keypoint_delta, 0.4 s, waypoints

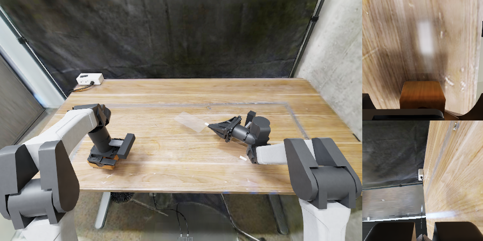R 114 538 470, -73 9 67, 5 100 -7, 1. L -321 590 353, 1 100 -4, -16 -4 -99, 54. Camera 627, -1 73 69, 100 2 0

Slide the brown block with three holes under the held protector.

R453493486490503489490494490 L466498504506502516491499496
